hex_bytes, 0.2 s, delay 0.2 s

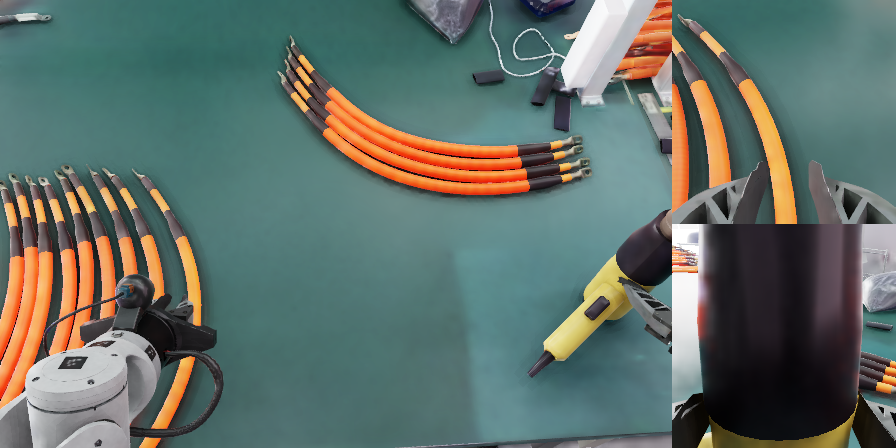R 392 679 332, -65 17 74, 75 0 66, 65. L -206 689 288, 4 71 71, 100 0 -5, 26. Camera 804, 0 86 50, 100 0 0

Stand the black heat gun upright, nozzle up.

7D880080F800800800B4E800800800800800800AD3
